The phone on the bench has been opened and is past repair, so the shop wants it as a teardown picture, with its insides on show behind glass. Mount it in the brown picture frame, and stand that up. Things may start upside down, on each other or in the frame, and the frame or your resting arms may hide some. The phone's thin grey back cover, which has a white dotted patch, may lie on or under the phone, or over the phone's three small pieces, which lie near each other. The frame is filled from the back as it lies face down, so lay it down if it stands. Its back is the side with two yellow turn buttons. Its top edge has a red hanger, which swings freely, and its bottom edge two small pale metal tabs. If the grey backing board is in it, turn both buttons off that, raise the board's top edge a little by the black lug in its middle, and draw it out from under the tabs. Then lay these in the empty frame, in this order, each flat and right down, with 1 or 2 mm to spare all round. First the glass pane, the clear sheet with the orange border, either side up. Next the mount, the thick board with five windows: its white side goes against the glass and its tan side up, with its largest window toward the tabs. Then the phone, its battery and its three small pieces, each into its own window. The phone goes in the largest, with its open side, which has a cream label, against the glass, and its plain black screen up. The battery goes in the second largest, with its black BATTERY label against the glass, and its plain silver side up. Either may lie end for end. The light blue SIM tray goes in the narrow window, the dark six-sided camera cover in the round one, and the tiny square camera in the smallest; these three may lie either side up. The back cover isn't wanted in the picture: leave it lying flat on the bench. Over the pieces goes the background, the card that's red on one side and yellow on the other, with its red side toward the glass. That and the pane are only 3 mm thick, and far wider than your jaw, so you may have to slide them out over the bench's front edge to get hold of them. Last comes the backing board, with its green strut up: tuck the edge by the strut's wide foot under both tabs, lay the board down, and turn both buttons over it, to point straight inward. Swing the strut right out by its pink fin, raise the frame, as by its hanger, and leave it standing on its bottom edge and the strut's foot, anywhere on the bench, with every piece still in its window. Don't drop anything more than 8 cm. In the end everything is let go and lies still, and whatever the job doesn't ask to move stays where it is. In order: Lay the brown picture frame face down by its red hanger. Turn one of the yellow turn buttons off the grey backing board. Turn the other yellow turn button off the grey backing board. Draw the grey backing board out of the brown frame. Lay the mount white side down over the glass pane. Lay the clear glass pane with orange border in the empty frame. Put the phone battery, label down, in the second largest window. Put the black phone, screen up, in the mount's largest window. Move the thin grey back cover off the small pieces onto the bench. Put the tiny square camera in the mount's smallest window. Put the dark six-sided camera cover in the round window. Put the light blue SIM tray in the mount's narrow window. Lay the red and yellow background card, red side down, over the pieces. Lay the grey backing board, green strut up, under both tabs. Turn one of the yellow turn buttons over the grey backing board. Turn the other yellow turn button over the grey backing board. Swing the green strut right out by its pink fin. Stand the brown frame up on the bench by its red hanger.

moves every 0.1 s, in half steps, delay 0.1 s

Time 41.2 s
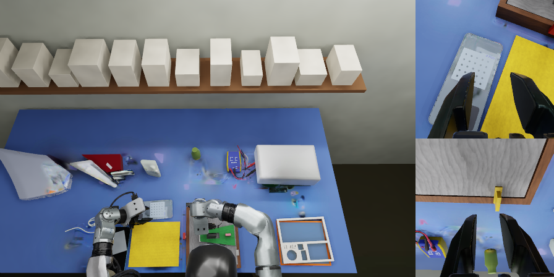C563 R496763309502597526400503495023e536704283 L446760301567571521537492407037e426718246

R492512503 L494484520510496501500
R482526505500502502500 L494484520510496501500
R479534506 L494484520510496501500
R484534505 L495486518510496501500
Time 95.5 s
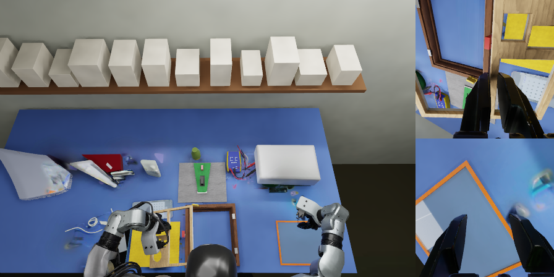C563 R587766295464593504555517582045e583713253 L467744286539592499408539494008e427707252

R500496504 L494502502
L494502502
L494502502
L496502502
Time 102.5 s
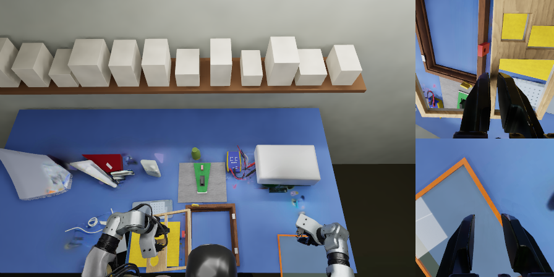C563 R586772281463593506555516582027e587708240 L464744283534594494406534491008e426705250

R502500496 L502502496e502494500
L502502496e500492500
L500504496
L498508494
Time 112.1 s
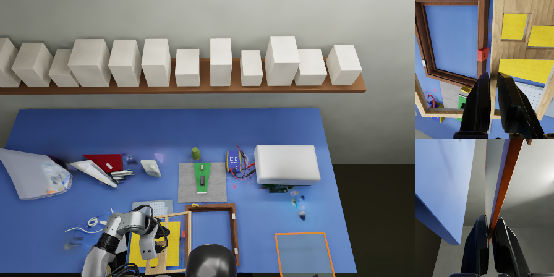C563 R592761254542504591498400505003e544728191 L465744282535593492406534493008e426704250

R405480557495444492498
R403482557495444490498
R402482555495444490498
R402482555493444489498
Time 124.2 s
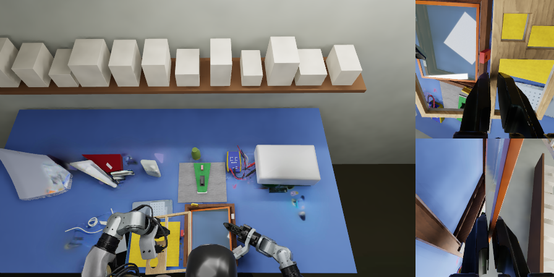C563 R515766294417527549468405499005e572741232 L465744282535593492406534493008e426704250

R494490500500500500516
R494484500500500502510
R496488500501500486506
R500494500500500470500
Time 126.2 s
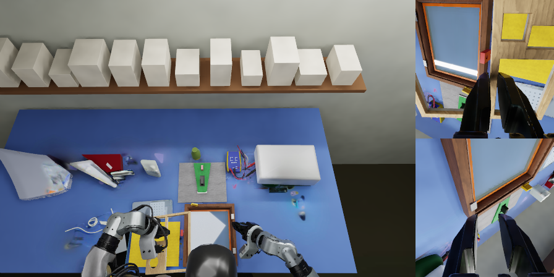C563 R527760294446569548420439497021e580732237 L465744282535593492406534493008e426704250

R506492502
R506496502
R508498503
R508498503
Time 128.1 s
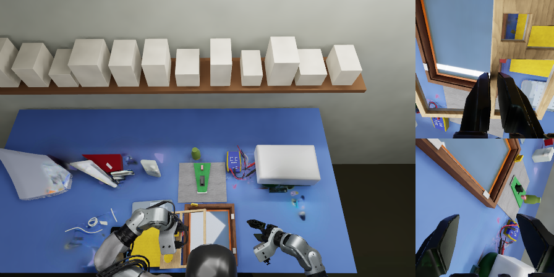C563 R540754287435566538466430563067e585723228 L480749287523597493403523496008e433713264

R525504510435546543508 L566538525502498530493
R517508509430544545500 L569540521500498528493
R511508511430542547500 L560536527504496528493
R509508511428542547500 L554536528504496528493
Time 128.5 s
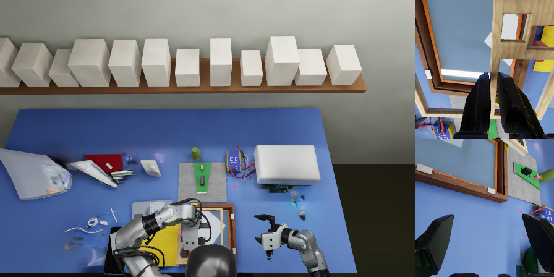C563 R542755288426560530502457590074e585722229 L494755290508599494400508498008e444715276

R509510509430542545500 L538544523504498520493
R512510507430544545500 L525550518503498512493
R512506505454530529500 L507554513504498506493e517500507
R508500505477516514500 L505556508e512498505
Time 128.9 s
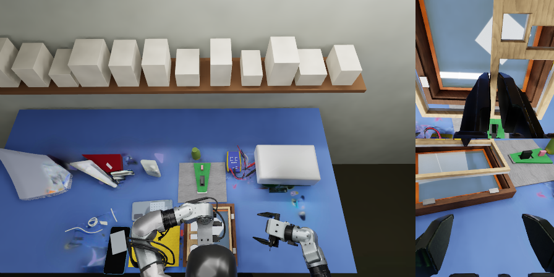C563 R543756289419552528531498595074e585722231 L499763292500600493400500496008e453716281

R506496504496504504500 L500536506
R506496504 L502516506
R506494504 L504500504
R504494504 L506496504
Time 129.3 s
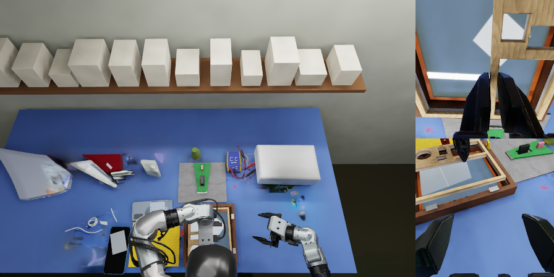C563 R543757289419551527533501594074e585723231 L498768293498600493400498495008e454716281

R504492504 L506496504
R504494504 L506496504
R504494504 L506496504
R504492504 L506496504
R504492504 L504496504
R504492504 L504496504
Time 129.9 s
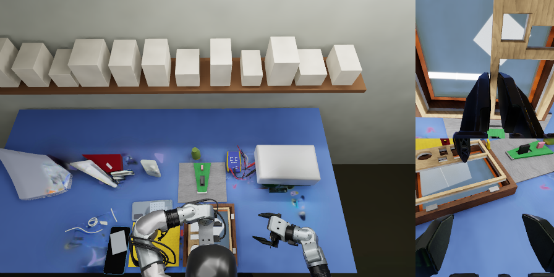C563 R543757289419551527533502594074e585723231 L499768293498600494400498496008e454716281

R504492504
R504492504
R504494504
R504496502
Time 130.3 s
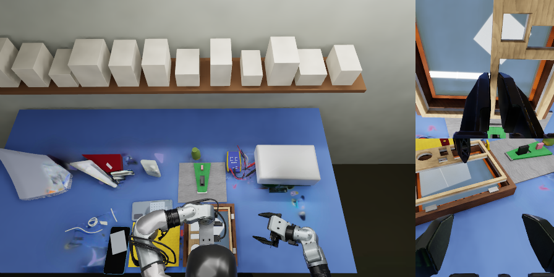C563 R543756289419551528533501594074e585723231 L499768293498600495400498496008e454716281

R502498502
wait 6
L498510498500502498493
L496520496
L496530496
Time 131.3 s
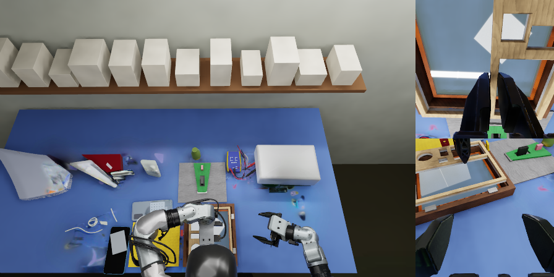C563 R543756290419551528533501594074e585722231 L499769293500600496400500497008e455716281

L494532498e502498500
L496530500e504494502
L496526498
L498520494
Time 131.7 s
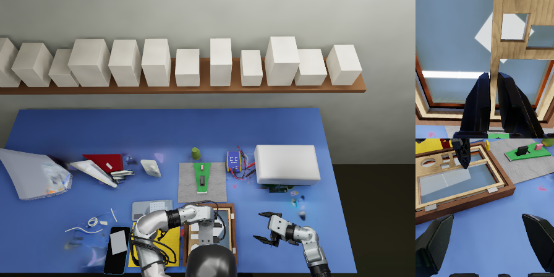C563 R543756290419551528533500594074e585722232 L499773293500600496400500499008e455716281

L496512496
L496506496
L496506496
L496506496
L496506496
L496506496
L496506496
L496504496
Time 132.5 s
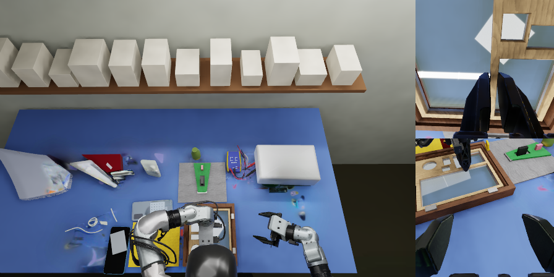C563 R543756290419551528533500594074e585722232 L499774293500600496400500498008e455716282

L496504498
L498502498
L498502498
L498502498
L498504498
L498502498
L498502498
L498502498
L498502498
L498502498
L498504498500502500514
L498502498500502500514
L498502498500500500511
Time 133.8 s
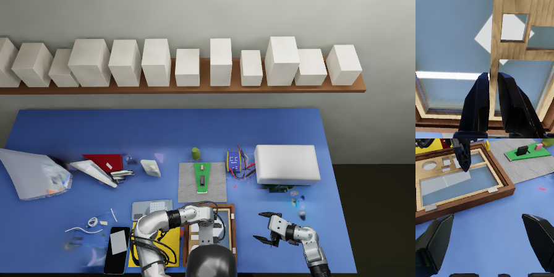C563 R543756290419551528533500594074e585722232 L500774293501600496400501498019e455717281

L494502500
L494502500
L496502500
L496502500
L496502500
L494502500
L494478500
L496456500
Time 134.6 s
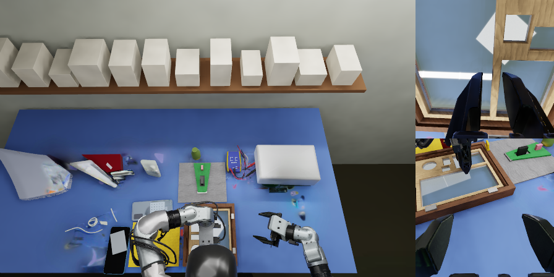C563 R543756290419551528533500594074e585722232 L499774293499600496400499498020e455716281

L502436500
L510428501
L506450500
L508472499e500474502
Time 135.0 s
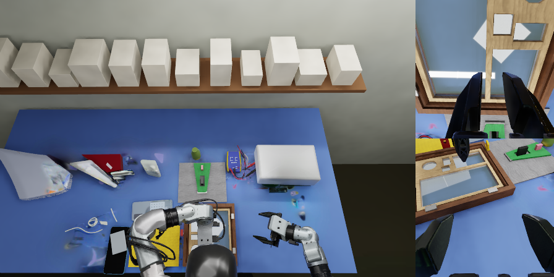C563 R543756290419551528533500594074e585722232 L498765293498600495400498498020e454712282

L506488500e502482502
L504492500
L504496500
L506494502
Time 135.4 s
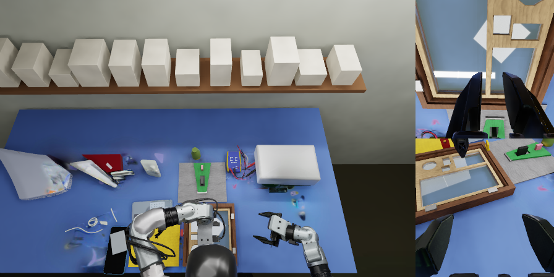C563 R543756290419551528533500594074e585722232 L498764293498600495400498498020e454710282

L506494502
L506492502
L506492502
L506492502
L506492502
L506492502
L504494502
L504494502
L465466513513522493508
L426438524525542490508
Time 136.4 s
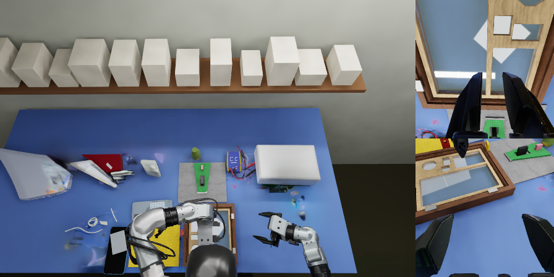C563 R543756290419551528533500594074e585722232 L497763293500600496400500499024e450708280

L392434520523554488516
L391448504511560489512
L383480507494542498516
L374504520488522505510
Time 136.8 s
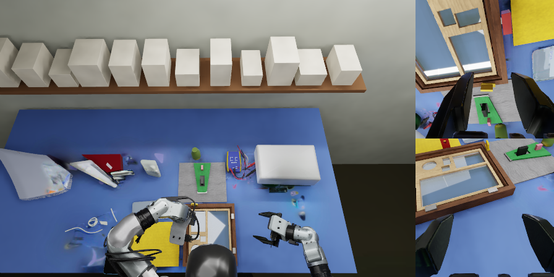C563 R543756290419551528533500594074e585722232 L477754296505600504404504528043e439704272

L370524526485498509513
L359530527487484509508
L361530513488474505512
L359530501488470501508
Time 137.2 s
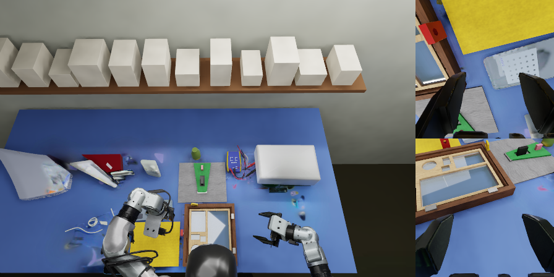C563 R543756290419551528533500594074e585722232 L455759300503600495402504522059e436704269

L358530471484466501506
L352534448478464502500
L363528423468460502500
L372520412463458505500
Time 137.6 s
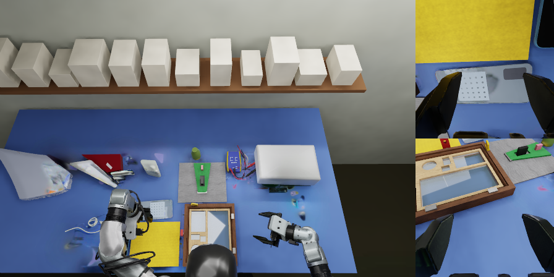C563 R543756290419551528533500594074e585722232 L434764294509598485400510501065e435704268

L387502409459452513500
L398488414456446519500
L427486438469462518500
L445488462485480517500
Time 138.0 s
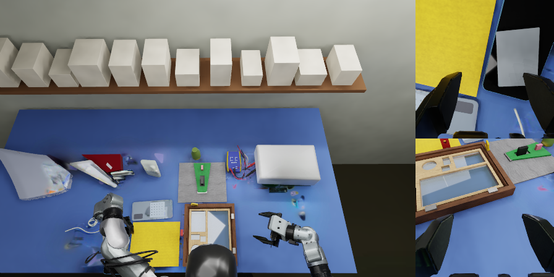C563 R543756290419551528533500594074e585722232 L420765281512593465403502474065e437704269

L469490482495494510500
L485494491498498506500
L488496493
L488496495
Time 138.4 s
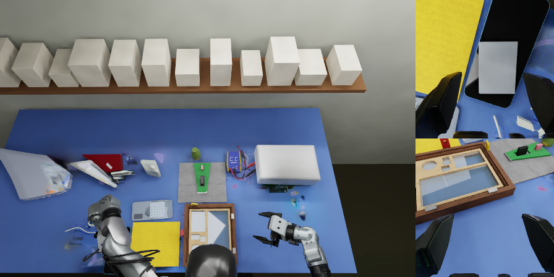C563 R543756290419551528533500594074e585722232 L417764279511593464404500472065e437705270

L488498495
L488498495
L488498495500498506500
L488498495498498506500
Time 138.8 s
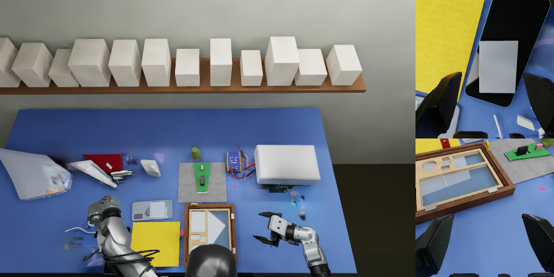C563 R543756290419551528533500594074e585722232 L417764279510593464404500472065e437705270

L492498493
L492496495
L488496493
L488496493
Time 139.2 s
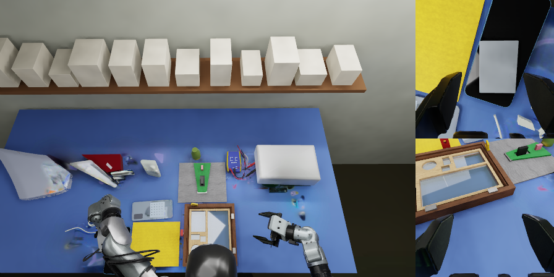C563 R543756290419551528533500594074e585722232 L417764279511593464404500472065e437705271

L488496495
L488496495
L488496495
L488496495
L488496495
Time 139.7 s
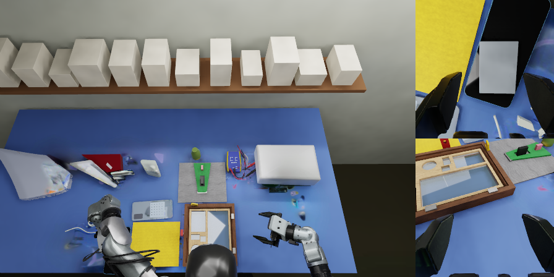C563 R543756290419551528533500594074e585722232 L417764279511593464404500471065e437706270

L488496495
L487510493
L485524489
L485536489500496504500
L487536493
L488522497
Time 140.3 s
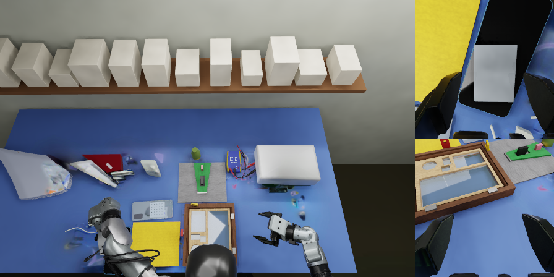C563 R543756290419551528533500594074e585722232 L416769277511592463404500471065e437708270

L488508499
L490498499
L490498495
L490498495
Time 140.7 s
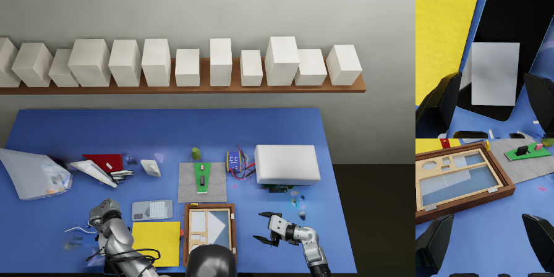C563 R543756290419551528533500594074e585722232 L416771278511593464404500471065e437710271

L490498495
L490498495
L488498493498498506500
L488498493498498506500
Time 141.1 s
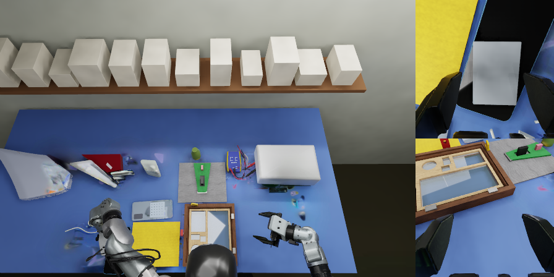C563 R543756290419551528533500594074e585722232 L416771278511593465404500471065e438710271

L488496493
L490496493
L490496493
L488498493
L490498493
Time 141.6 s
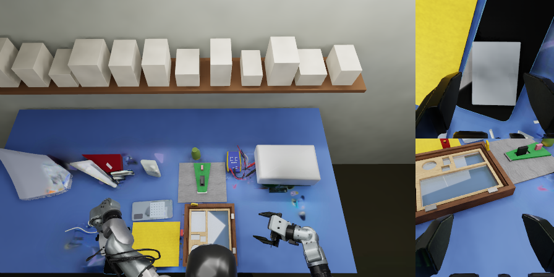C563 R543756290419551528533500594074e585722232 L416771278511593464404500470065e438710271

L490496493
L490502493
L490508493
L488514495
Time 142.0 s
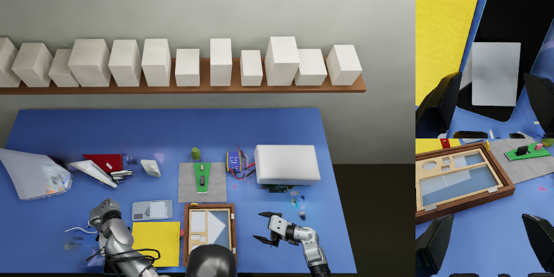C563 R543756290419551528533500594074e585722232 L416771278511593464405500470065e438711271

L488514497
L488512497
L488508495
L490504497
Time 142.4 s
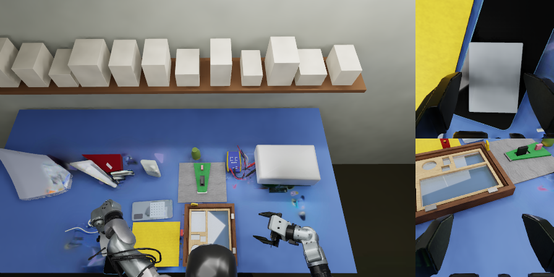C563 R543756290419551528533500594074e585722232 L416774278511593464405499470065e438713271

L490502495
L490502495
L490502495
L490502493
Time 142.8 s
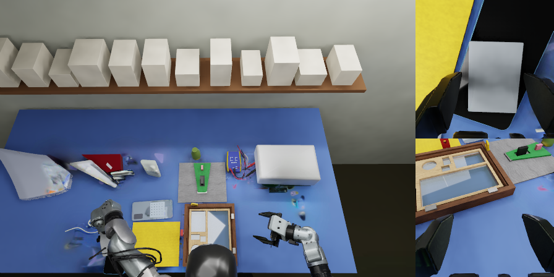C563 R543756290419551528533500594074e585722232 L416774278511593465405499468065e438714271

L492502493
L492502493
L492502495
L492502495
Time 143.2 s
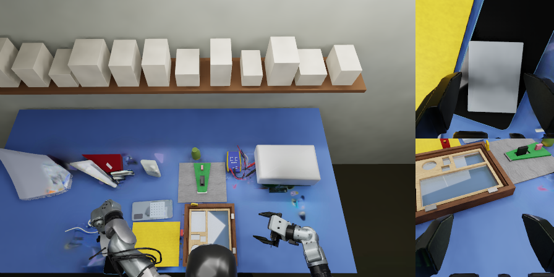C563 R543756290419551528533500594074e585722232 L416774278511593464405499468065e438714271

L490502493
L492502493
L492502493
L492502493
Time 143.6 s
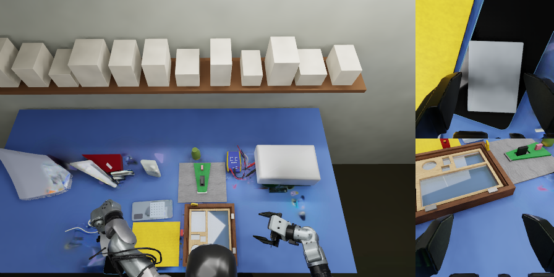C563 R543756290419551528533500594074e585722232 L415774278510593464405499468065e439714271

L492502495
L492502495
L492500493
L492498493
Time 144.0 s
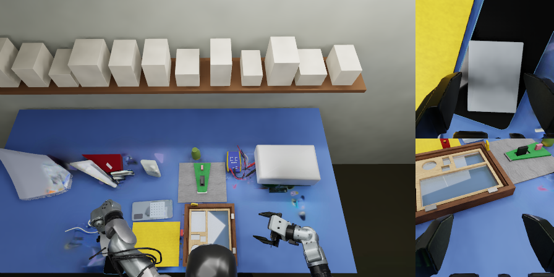C563 R543756290419551528533500594074e585722232 L415774278511593465405499468065e439714271

L492498493498502502460
L492498493498500502460
L494498496498500502460
L494498496498500502460
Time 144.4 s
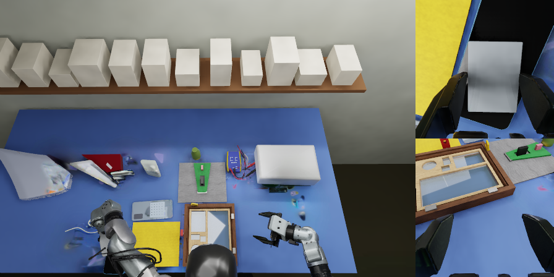C563 R543756290419551528533500594074e585722232 L415774278510593464405499470053e438713271

L494498496498500502460
L494498496
L492498495
L492498495
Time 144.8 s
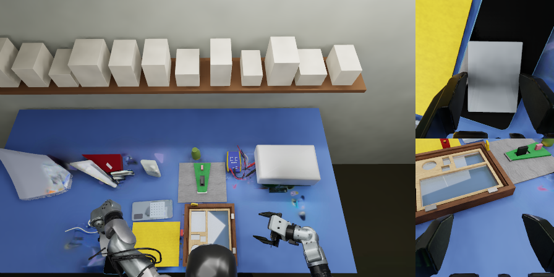C563 R543756290419551528533500594074e585722232 L415774278510593464405499470053e438713271

L492498495
L492498495
L492498495
L492498495
L492498495
L492498495
L492498495
L492498497
L494498498
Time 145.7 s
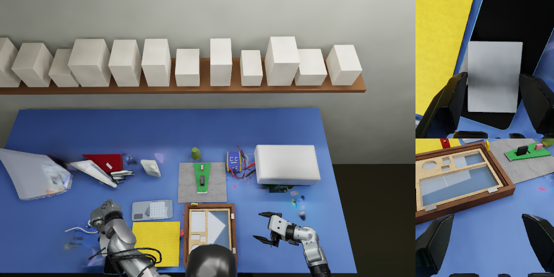C563 R543756290419551528533500594074e585722232 L415774278511593464405499470053e438714271

L494498498
L494500496
L494500496
L496498498
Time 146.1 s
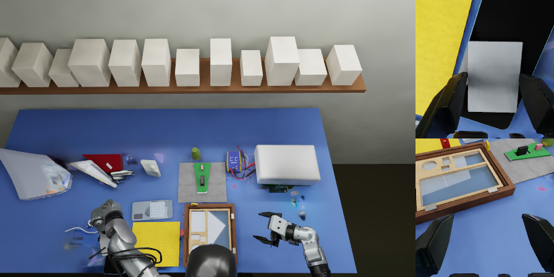C563 R543756290419551528533500594074e585722232 L415774278510593464405499470053e439714271

L496498498
L494498498
L496466498
L494432496
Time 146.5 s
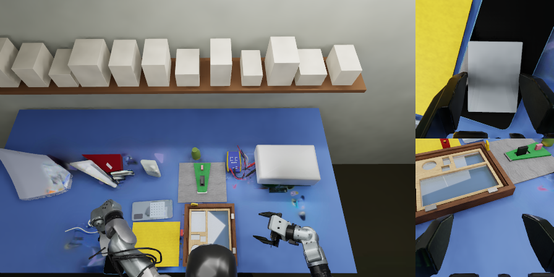C563 R543756290419551528533500594074e585722232 L415773278511593465405500470053e438711271

L504414494
L511420487492500503490
L544446495492504503490
L572470504492508503490
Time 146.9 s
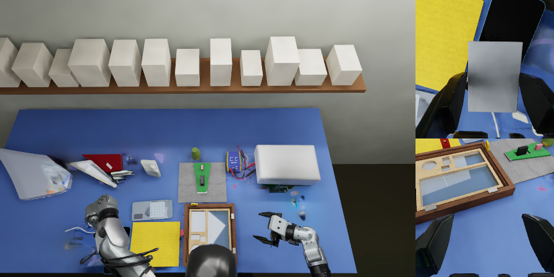C563 R543756290419551528533500594074e585722232 L417758279507594465404497472053e437700269

L609492514494508498490
L625498520496508494490
L635504522497508492490
L638502527499510492490
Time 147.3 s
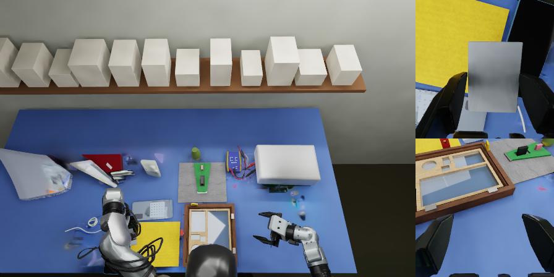C563 R543756290419551528533500594074e585722232 L434757282503593463403495478053e441693271

L644498533499510490490
L644494537501508492490
L640494537500510494490
L636496534500510494490
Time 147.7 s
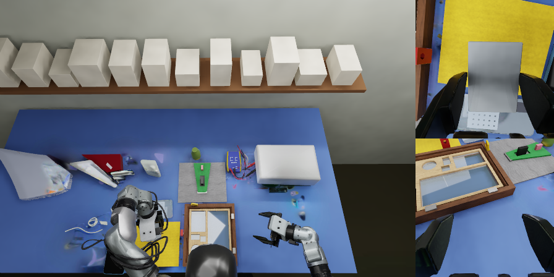C563 R543756290419551528533500594074e585722232 L457758288502592462401496485053e447692275

L632496532500510494490e558512535
L632494534500508494490e556524532
L636492536503508490490
L635490538503510492490
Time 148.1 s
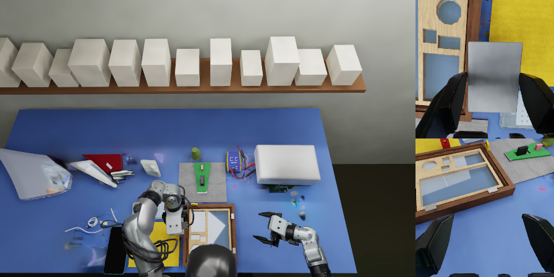C563 R543756290419551528533500594074e585722232 L478759293497592460400495494053e458695281

L598508530503504492490
L567524521503500490490e529550514
L531540514503498492490e505550508
L521546512504500494490
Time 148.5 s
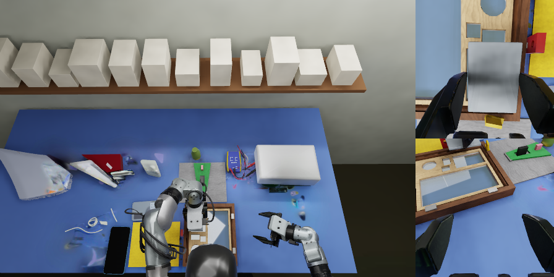C563 R543756290419551528533500594074e585722232 L490764295499591459400497497053e466702285

L513526513506500496490
L509506509504500496490
L510494507
L510492505
